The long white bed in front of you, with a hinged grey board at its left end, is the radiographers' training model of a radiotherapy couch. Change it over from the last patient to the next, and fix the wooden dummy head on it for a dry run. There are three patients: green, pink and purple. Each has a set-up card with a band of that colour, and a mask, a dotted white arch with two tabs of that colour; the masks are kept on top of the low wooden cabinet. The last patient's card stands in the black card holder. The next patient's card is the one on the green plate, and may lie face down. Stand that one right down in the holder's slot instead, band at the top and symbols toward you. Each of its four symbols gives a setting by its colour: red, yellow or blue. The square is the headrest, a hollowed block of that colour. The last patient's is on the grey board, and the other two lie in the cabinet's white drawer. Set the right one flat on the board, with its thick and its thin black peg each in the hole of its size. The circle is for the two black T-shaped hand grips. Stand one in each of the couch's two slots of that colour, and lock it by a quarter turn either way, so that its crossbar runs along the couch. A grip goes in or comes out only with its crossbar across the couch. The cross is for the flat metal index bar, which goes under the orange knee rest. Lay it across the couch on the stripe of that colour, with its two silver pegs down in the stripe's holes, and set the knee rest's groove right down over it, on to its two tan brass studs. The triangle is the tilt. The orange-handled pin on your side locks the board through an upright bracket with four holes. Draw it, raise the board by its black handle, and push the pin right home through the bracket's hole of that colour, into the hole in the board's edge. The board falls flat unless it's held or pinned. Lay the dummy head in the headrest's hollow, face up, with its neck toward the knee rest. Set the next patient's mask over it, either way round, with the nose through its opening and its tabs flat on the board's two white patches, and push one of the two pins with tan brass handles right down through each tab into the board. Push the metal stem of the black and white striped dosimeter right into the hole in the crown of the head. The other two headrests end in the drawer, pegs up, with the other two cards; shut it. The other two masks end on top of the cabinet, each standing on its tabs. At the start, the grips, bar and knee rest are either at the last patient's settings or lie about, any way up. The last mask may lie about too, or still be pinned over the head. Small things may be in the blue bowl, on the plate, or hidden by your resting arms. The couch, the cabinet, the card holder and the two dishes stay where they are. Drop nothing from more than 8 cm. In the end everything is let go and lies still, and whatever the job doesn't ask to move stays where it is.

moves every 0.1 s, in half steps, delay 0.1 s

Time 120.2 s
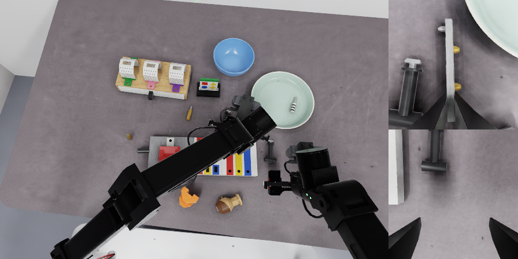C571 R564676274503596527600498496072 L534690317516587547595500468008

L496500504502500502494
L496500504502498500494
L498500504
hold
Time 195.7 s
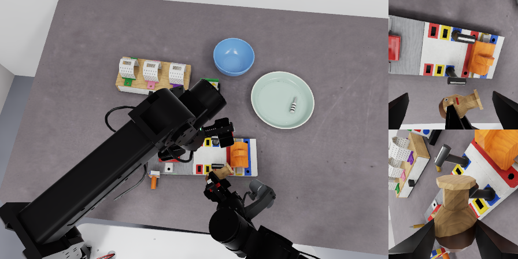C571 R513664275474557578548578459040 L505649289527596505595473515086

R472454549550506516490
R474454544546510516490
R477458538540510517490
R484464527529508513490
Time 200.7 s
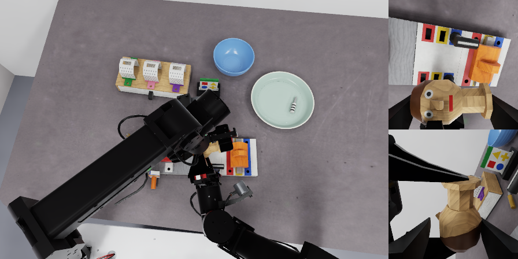C571 R505655289485501599525597503052 L508658289528596506595472514070

R500504500
R504504478
R508504457
R509498447 L484504503511502507490
R512496449 L468510507523506514490
R522498452495498490500 L453514514532508517490
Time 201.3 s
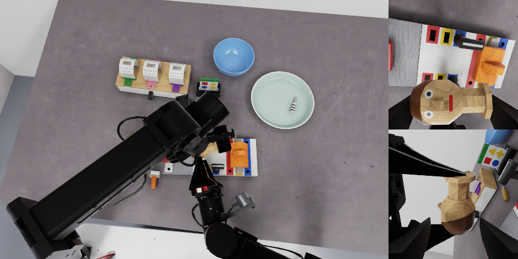C571 R506656282483502599526596503052 L506660289524597508596475513070

R532500455488492477500 L447516519533508515490
R539506466484490473500 L442524523533506515490
R540516474481490472500 L442526525533506515490
R540516478482490474500 L448528525535508515490
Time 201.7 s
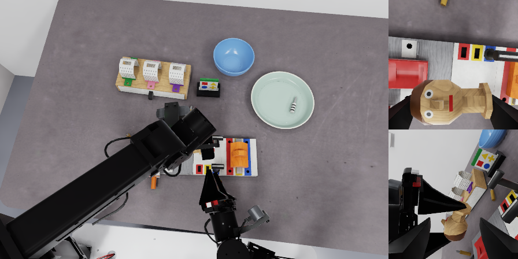C571 R513655273479512597539592497052 L493666292512595528599486503070

R537514483484490477500 L458526520533508513490
R527514490486494483500 L475514516525506508490
R523512492487494485500 L489512511521504506490
R523506492489496489500 L493516507521504506490
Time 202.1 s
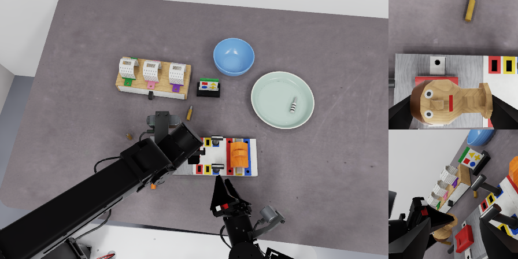C571 R518656271476522595549587492052 L486671294506591540600494498070

R521504492491496491500 L494518505519504508490
R516502495491496491500 L497512506517502507490
R508500497493498495500 L501504506512502503490
R508498497493498495500 L502502504508500499490
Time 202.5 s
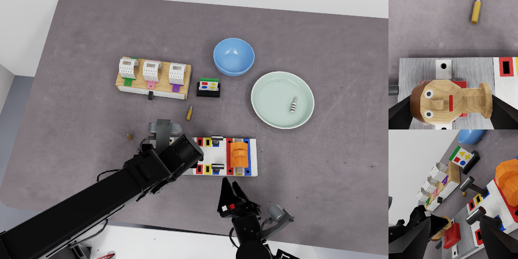C571 R522657270476529593555583489052 L484675294502588548600500496070

R512498497492496495500 L504500502
R514498497491496493500 L504502500
R514500497489496493500 L504502500
R512498497491496493500 L506502499
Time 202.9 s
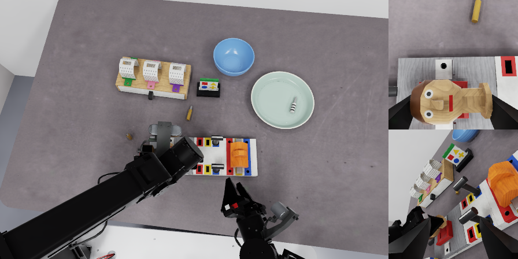C571 R525657269475536590559579485052 L484676294502587549600500495070

R506496497496498496500 L504498502
R500496498 L504498502
R498494500
R498492502
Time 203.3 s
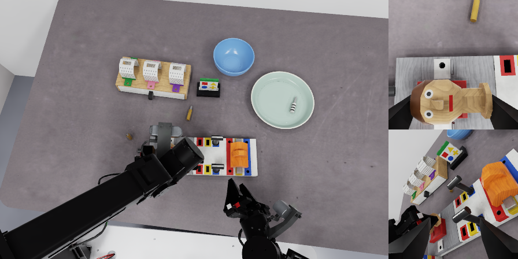C571 R526657269475539589562577483052 L485677294503587550600500495070

R500492502
R498490502
R498492502
R500496502
hold
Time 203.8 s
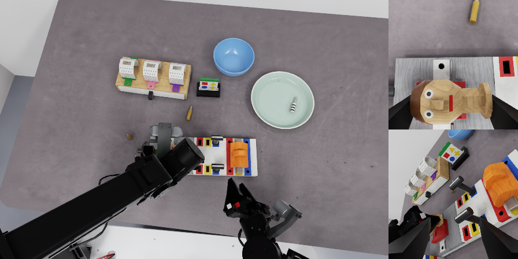C571 R526657269475538589561578484052 L485676294503586550600499495070

hold
L500500498
L502502496504500498490
L502506498
L502508500
L500510502
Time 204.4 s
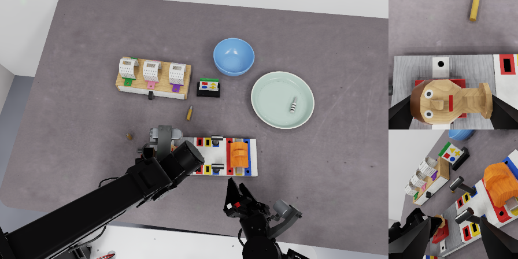C571 R526656269475538589561578484052 L485678293503586552600499495070

L500514502
L500516502
L500516502
L500508502
